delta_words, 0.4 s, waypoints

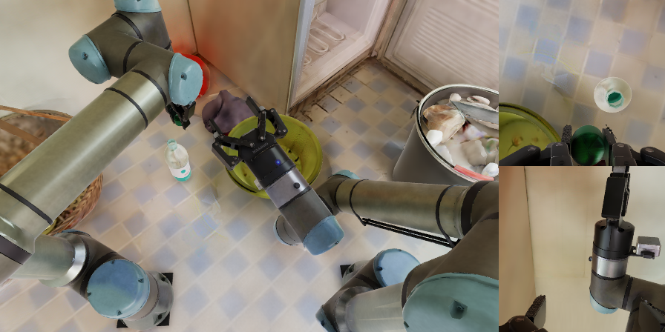R -42 471 406, -58 -26 77, -80 -1 -61, 88. L -182 632 509, 8 99 -10, -82 12 55, 32. Camera 918, 0 86 50, 100 0 0

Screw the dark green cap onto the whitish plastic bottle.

R right 0 open 1 L left 39 down 46 away 7 tipaway 6 ccw 6 tipleft 5 close 32
